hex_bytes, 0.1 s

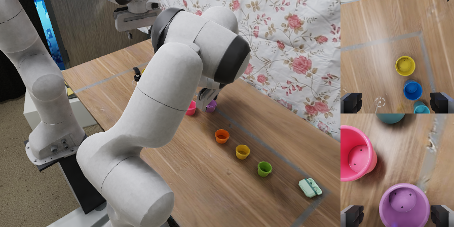R 171 791 861, -1 100 -1, 58 1 81, 77. L -129 575 1065, -1 100 0, 91 1 41, 78. Camera 837, 0 70 71, 100 0 0

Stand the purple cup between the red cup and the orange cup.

80080080080080080010D800800800800800800000
